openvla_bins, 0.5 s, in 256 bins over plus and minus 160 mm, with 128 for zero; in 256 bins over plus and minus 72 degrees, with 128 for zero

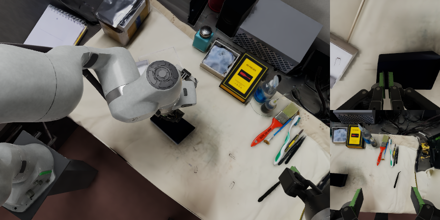R 299 146 591, 25 -21 95, 86 50 -11, 87. L -4 6 950, 1 23 97, 78 60 -15, 9. Camera 997, 0 -21 -98

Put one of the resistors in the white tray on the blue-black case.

128 128 128 128 128 128 254 128 129 131 128 128 128 0
